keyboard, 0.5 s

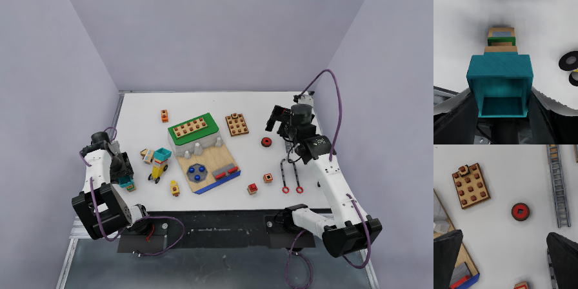R 260 679 497, 1 50 86, 97 19 -13, 90. L -382 869 348, -7 99 15, 89 0 45, 52. Camera 950, 1 86 51, 100 -1 0

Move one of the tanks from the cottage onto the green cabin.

L> f12 s2 k3 l2 x14
